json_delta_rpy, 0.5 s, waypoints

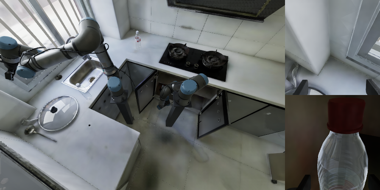R 549 -214 117, 90 6 -42, 7 -100 0, 87. L -77 987 1101, -11 63 -77, 98 18 0, 88. Camera -551 0 1698, 51 7 -86, 7 -100 -4

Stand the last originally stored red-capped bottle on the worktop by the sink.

{"right": {"position": {"x": -2.2, "y": -1.8, "z": -1.3}, "rotation": {"roll": -0.1, "pitch": 0.1, "yaw": 0.0}}, "left": {"position": {"x": -0.5, "y": -0.1, "z": 0.2}, "rotation": {"roll": 0.0, "pitch": -0.1, "yaw": 0.0}}}
